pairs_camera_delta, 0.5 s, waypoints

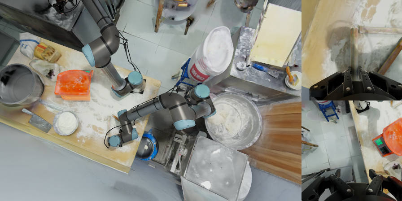R -576 -640 1063, 0 17 99, -57 81 -14, 88. L -244 323 1293, -1 17 99, -1 -99 17, 24. Camera 1379, 0 -17 -99

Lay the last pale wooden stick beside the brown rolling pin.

R: position x=+0 y=+0 z=+0 grip=+1 | L: position x=-3 y=-3 z=+4 rotation rx=+0.2 ry=+0.4 rz=+0.2 grip=-24
